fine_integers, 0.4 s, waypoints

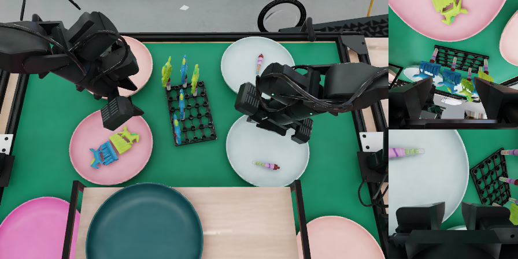R 86 -159 71, 17 43 -89, 26 85 46, 24. L 113 110 133, 1 -56 -83, 94 29 -18, 67. Camera -220 -14 749, 39 -1 -92, -1 -100 0
8645,-15880,7069,4513,29234,7066,2422,11259,10977,13292,15559,22183,-6675,6717

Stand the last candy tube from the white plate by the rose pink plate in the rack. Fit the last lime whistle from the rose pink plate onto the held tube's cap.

5719,-18459,6904,11735,30244,5577,2444,9021,13121,10479,15552,25160,-3884,6842
